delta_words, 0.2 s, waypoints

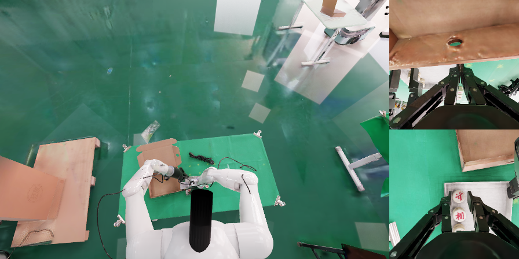R -65 1413 250, -34 94 -3, -8 0 100, 30. L -82 1417 350, 45 89 5, -9 0 100, 2. Camera 1442, -2 88 48, 100 2 0

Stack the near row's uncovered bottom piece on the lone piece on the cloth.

R down 9 near 1 tipright 1 open 1 L left 1 cw 1 close 2
